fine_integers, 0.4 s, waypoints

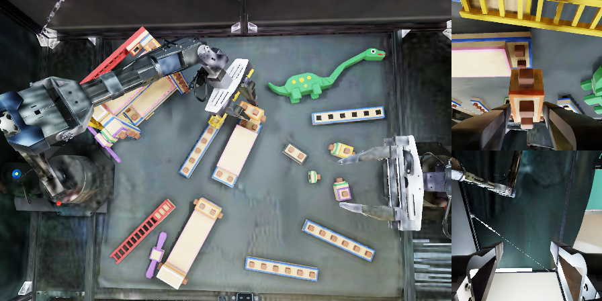R -7 -162 361, -2 98 20, -100 -2 0, 60. L 175 -13 101, -39 -50 -77, 87 -47 -14, 31. Camera -6 5 862, 10 6 -99, 0 -100 -6
-684,-16171,36104,-10696,10549,13156,5985,17472,-1334,10079,23386,14764,-9296,3085

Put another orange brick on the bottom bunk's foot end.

-685,-16173,36097,-10702,10556,13143,6080,17308,-1247,8583,23003,15516,-9816,0
